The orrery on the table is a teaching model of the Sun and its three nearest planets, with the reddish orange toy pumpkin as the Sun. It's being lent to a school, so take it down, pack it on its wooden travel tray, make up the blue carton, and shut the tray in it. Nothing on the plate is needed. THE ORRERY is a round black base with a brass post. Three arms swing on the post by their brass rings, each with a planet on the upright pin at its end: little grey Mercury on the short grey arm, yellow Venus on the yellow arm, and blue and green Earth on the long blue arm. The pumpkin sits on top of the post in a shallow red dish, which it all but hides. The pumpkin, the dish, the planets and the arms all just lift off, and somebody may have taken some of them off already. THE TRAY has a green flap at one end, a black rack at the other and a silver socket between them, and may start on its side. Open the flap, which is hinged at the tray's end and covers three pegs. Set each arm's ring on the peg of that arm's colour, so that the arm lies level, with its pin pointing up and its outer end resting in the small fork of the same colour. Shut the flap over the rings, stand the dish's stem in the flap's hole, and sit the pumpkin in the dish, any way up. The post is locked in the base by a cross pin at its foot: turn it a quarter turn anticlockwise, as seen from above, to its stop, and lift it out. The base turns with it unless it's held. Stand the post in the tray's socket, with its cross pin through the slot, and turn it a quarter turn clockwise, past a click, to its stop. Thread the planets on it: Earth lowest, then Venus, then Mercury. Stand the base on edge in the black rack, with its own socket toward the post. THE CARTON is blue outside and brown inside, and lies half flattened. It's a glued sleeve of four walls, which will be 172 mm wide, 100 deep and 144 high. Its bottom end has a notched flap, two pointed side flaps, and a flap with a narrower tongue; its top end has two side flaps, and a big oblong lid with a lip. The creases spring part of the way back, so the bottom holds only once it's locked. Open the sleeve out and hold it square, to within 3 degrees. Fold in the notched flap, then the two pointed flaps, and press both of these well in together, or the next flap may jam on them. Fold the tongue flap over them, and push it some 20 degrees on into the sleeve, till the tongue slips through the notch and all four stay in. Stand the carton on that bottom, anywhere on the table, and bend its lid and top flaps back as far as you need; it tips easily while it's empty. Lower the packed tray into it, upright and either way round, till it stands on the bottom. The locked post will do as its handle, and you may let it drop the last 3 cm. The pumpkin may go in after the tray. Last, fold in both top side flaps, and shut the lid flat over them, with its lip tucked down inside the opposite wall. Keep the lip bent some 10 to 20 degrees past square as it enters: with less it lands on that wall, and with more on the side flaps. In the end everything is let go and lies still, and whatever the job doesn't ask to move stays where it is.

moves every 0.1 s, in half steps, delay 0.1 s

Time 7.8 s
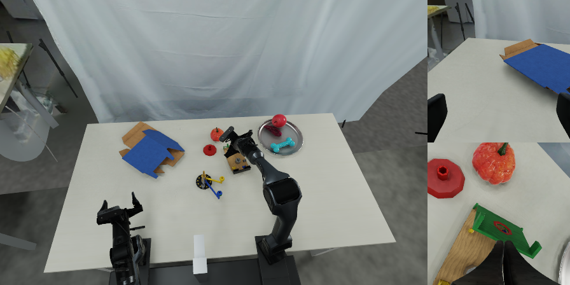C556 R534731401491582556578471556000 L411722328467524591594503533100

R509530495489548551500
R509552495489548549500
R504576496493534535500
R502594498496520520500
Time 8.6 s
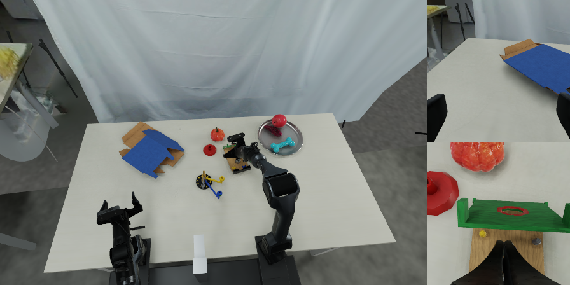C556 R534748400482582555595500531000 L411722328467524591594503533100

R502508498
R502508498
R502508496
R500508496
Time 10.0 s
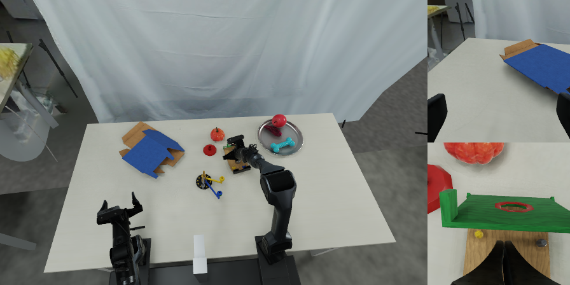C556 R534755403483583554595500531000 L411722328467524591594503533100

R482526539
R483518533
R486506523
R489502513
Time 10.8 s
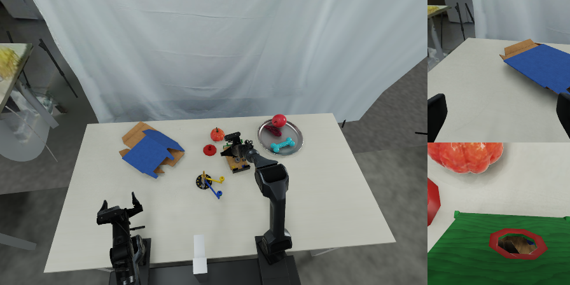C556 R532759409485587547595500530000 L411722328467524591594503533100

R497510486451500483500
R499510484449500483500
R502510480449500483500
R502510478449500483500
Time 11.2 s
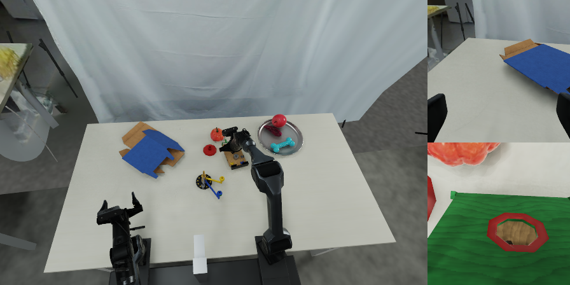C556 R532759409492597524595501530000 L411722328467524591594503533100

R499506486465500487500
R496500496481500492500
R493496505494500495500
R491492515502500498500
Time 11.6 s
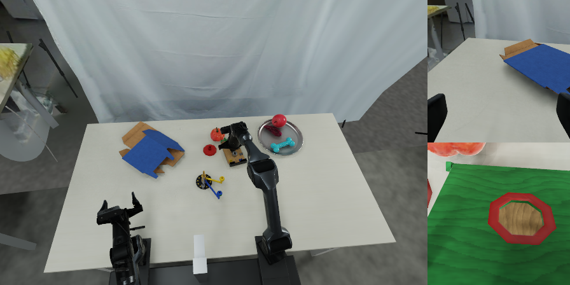C556 R532759409496599511595501530000 L411722328467524591594503533100

R491492511
R493494505
R504484482506500501500
R511472463510500501500
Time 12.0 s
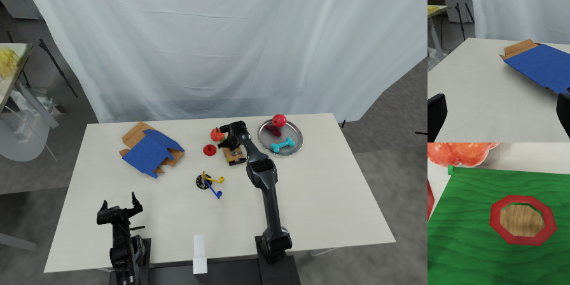C556 R532759409496599512595501531000 L411722328467524591594503533100

R515450449510500501500
R517434447508500501500
R517420449
R519416449
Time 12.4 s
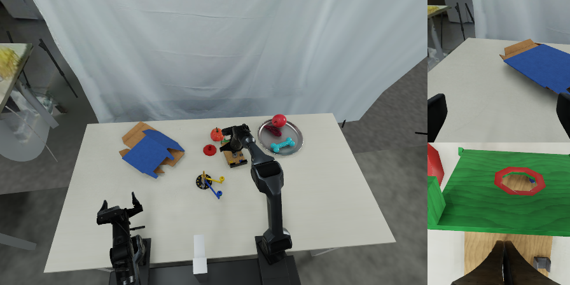C556 R534751401494599516595500531000 L411722328467524591594503533100

R513438465
R510464479
R509486489
R509494491
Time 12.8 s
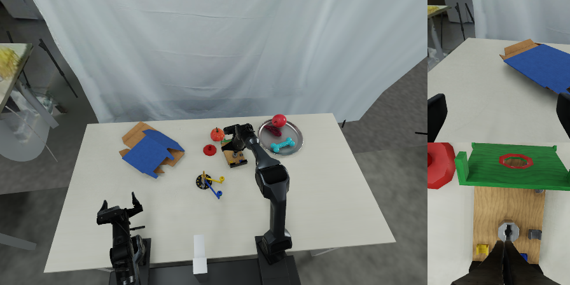C556 R534744398494598518595500531000 L411722328467524591594503533100

R507494493
R507492493
R507492495
R504494498
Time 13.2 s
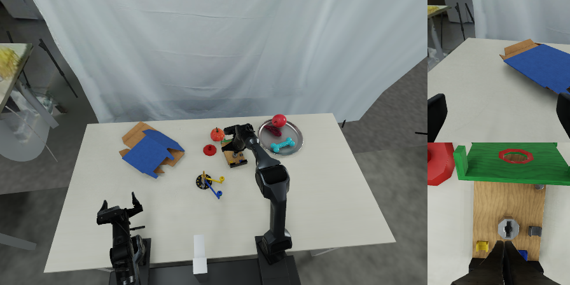C556 R535744397494598517595500530000 L411722328467524591594503533100

R504498500
hold
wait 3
R493506515520500506500
R487514531537500513500
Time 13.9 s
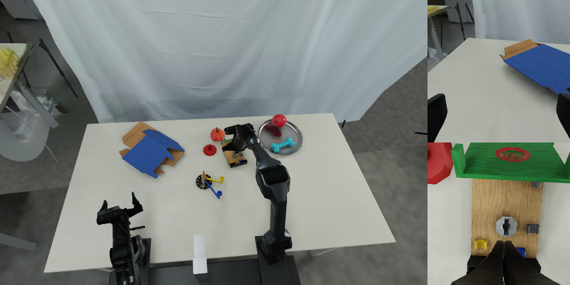C556 R536744397494598518595500530000 L411722328467524591594503533100

R482518545551500517500
R479518554558500519500
R477512552554500519500
R476508548551500519500
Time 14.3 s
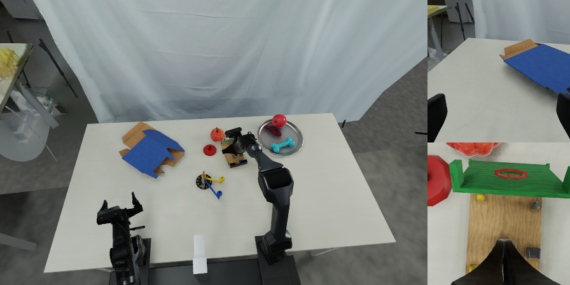C556 R534748403487589543595499531000 L411722328467524591594503533100

R481502536539500516500
R483498529529500511500
R488494519519500508500
R491494511512502505500
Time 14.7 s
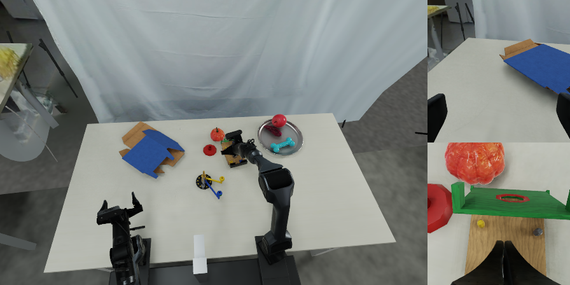C556 R532750408482580557595499531000 L411722328467524591594503533100

R491498505506500503500
R492498503
R492496503
R492496503
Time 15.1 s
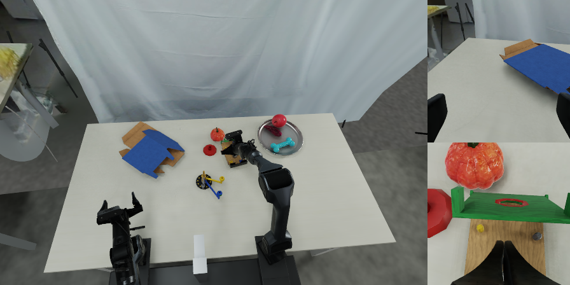C556 R532750408482579558595499531000 L411722328467524591594503533100

R492498503
R494498501
hold
hold
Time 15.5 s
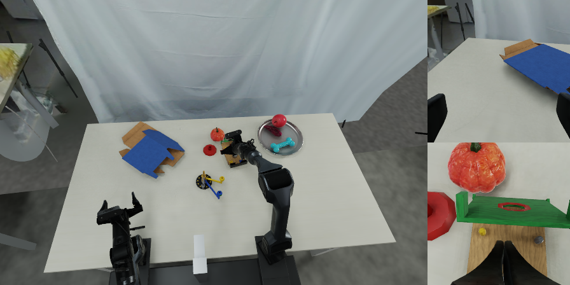C556 R531749408481578559595499531000 L411722328467524591594503533100

hold
R494520518
R489538537
R486548545500502502500
R486544547
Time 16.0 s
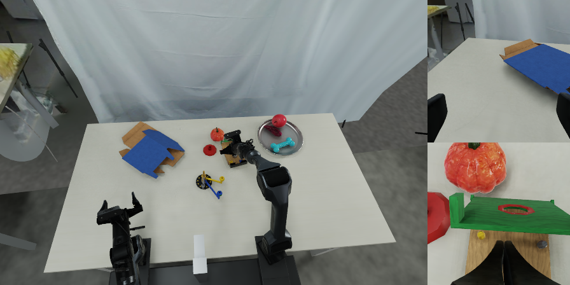C556 R530754412481579558595499531000 L411722328467524591594503533100

R488534539
R489526533
R492514523
R495504516
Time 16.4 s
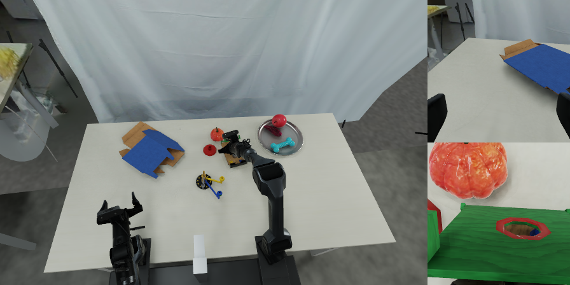C556 R528759416481579559595500531000 L411722328467524591594503533100

R497506508486500497500
R499506506471500491500
R500508500457500486500
R505510494451500483500
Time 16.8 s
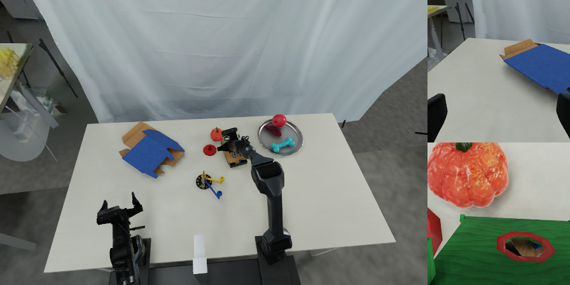C556 R527759418483585551595501531000 L411722328467524591594503533100

R507514489449500481500
R507518485448500481500
R507520485451500483500
R507520485455500484500
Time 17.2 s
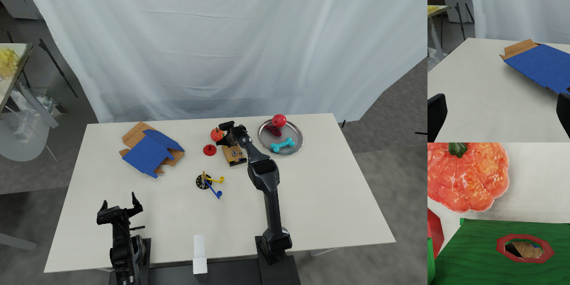C556 R527757419490595530595501530000 L411722328467524591594503533100

R505518492471500489500
R504516498485500493500
R501512506494500495500
R501510512498500498500
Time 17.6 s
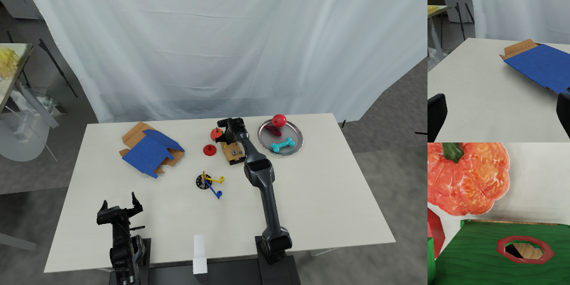C556 R527756420492597522595501530000 L411722328467524591594503533100

R502514504
R504520496494502495500
R515508473494502495500
R522498452494502495500
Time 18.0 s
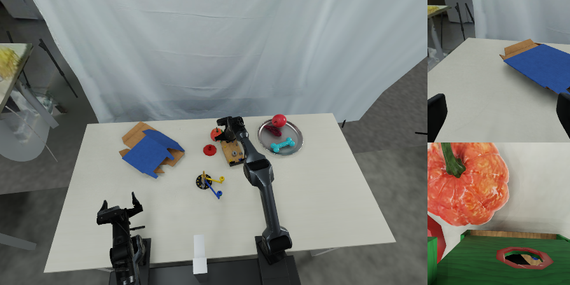C556 R527756421492597523595501530000 L411722328467524591594503533100

R526478436496500498500
R526450440504500498500
R523424450510500501500
R522412454514500501500
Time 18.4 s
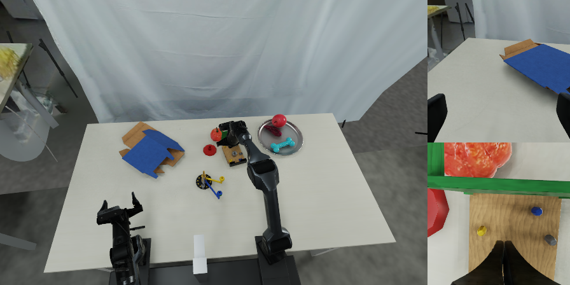C556 R530751410492597521595501530000 L411722328467524591594503533100

R519438472510500501500
R513468487
R512492499
R512502499
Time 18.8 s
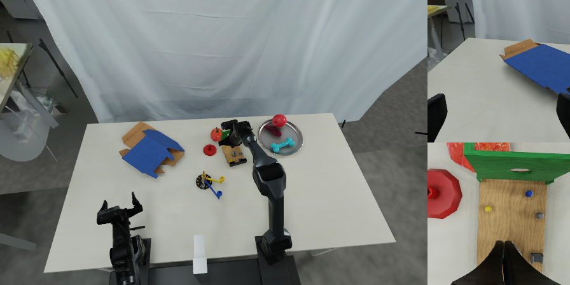C556 R530743406491596526595501530000 L411722328467524591594503533100

R510500501
R510498501
R510498501
R508498501
R506498501
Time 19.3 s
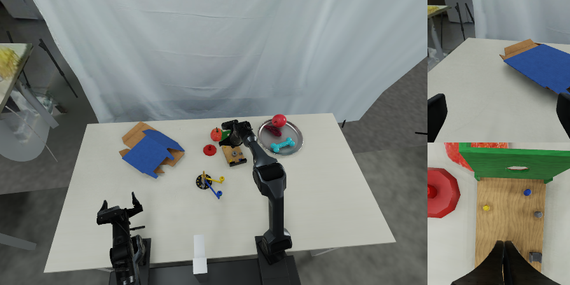C556 R531743406491596526596501530000 L411722328467524591594503533100

hold
hold
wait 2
R498506504514500505500
R495514508529500509500
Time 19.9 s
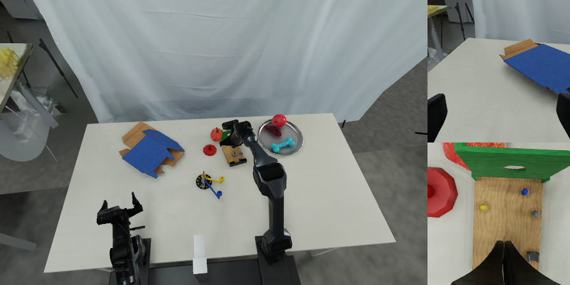C556 R532743406492596526595500530000 L411722328467524591594503533100

R495522516541500514500
R492522521547500516500
R492518523545500516500
R492512521541502516500
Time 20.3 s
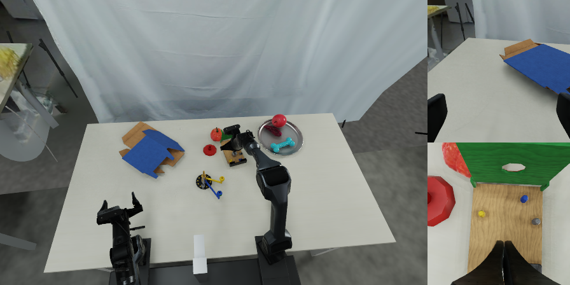C556 R532748408486588546595499531000 L411722328467524591594503533100

R492506517531502513500
R493502515523502510500
R495498512515502507500
R497496508510502505500
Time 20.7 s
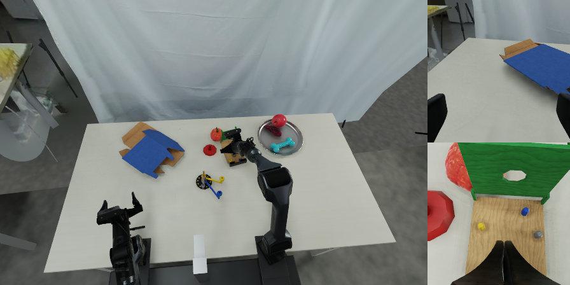C556 R531750410482580557595499532000 L411722328467524591594503533100

R498496504506502505500
R498498504
hold
hold
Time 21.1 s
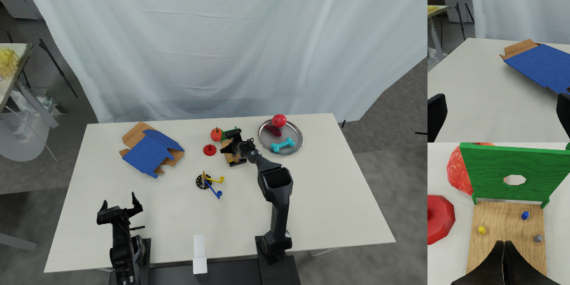C556 R531749410481579559595500531000 L411722328467524591594503533100

hold
hold
hold
R494520518
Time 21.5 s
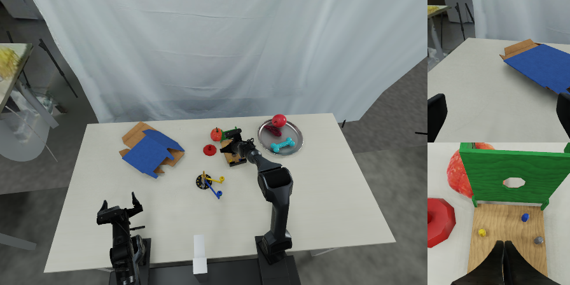C556 R530749410480578559595500531000 L411722328467524591594503533100

R487540535
R484548545
R482546545
R485534537
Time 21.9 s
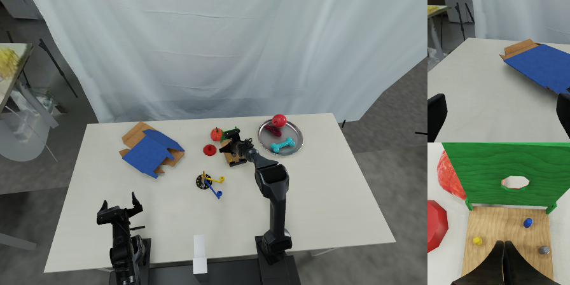C556 R529756415481579558595500530000 L411722328467524591594503533100

R485528531
R486516521
R489506513
R489506507486500497500
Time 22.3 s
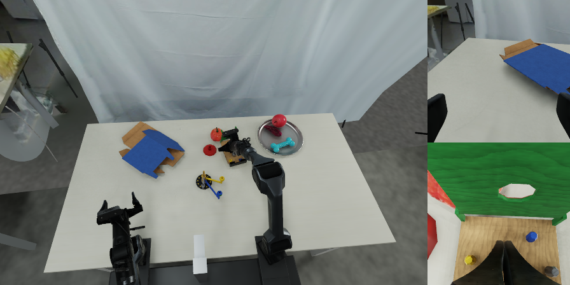C556 R529759418481578559595500530000 L411722328467524591594503533100

R490506503469500491500
R492508497457500486500
R495510491451498483500
R497512488449498481500
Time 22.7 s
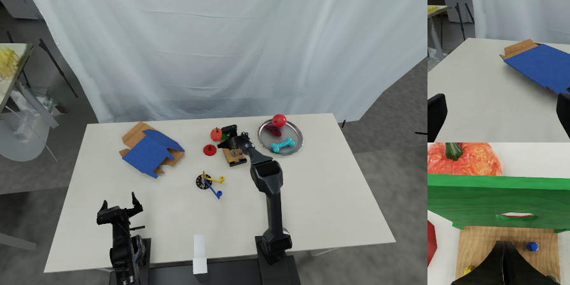C556 R528759420485588545595501530000 L411722328467524591594503533100

R497512484448498481500
R497510486455500484500
R497506488463500487500
R494502497479500492500
